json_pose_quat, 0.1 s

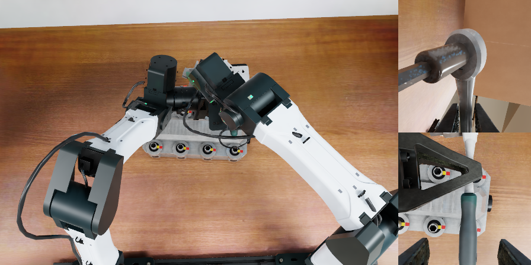R 325 -47 230, 38 -4 -92, -1 -100 4, 53. L 390 -51 176, 9 -97 -22, 11 -21 97, 11. Camera 34 25 892, 35 0 -94, -3 -100 -1
{"right": {"position": [0.325, -0.047, 0.230], "rotation": [0.022, 0.981, -0.001, 0.195], "gripper": 0.053}, "left": {"position": [0.390, -0.051, 0.176], "rotation": [0.624, 0.779, 0.070, 0.000], "gripper": 0.011}}

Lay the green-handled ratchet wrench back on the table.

{"right": {"position": [0.327, -0.049, 0.220], "rotation": [0.022, 0.981, -0.001, 0.193]}, "left": {"position": [0.390, -0.051, 0.177], "gripper": 0.000}}
